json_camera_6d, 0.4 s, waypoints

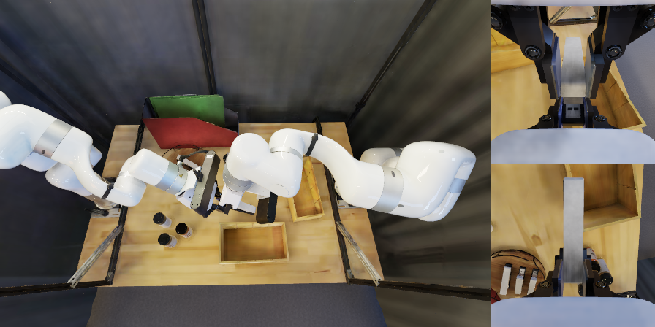R -55 110 690, -22 46 86, -17 85 -50, 21. L -71 136 739, 68 47 56, -18 85 -50, 23. Camera 1002, 0 -43 -90
{"right": {"position": [-0.055, 0.110, 0.690], "rotation": [0.959, 0.260, 0.110, -0.173, 0.849, -0.499], "gripper": 0.021}, "left": {"position": [-0.071, 0.136, 0.739], "rotation": [0.711, -0.241, -0.661, -0.178, 0.847, -0.500], "gripper": 0.023}}

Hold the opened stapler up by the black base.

{"right": {"position": [-0.034, 0.101, 0.668], "rotation": [0.919, 0.327, 0.219, -0.181, 0.845, -0.503], "gripper": 0.018}, "left": {"position": [-0.071, 0.136, 0.738], "rotation": [0.711, -0.240, -0.661, -0.178, 0.847, -0.500], "gripper": 0.000}}
